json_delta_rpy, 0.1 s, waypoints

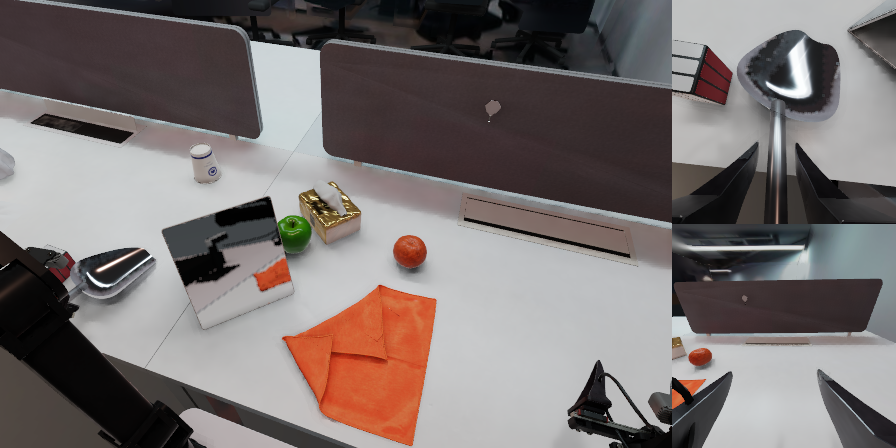R 246 -296 180, 100 2 3, 2 -100 1, 88. L 155 633 46, 54 2 -84, 8 -100 3, 41. Camera -72 19 697, 66 21 -73, 30 -95 0

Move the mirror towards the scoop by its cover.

{"right": {"position": {"x": 0.0, "y": 0.0, "z": 0.2}}, "left": {"position": {"x": 6.4, "y": -23.7, "z": 49.7}, "rotation": {"roll": 7.4, "pitch": -3.6, "yaw": -10.2}, "grip": 0.48}}
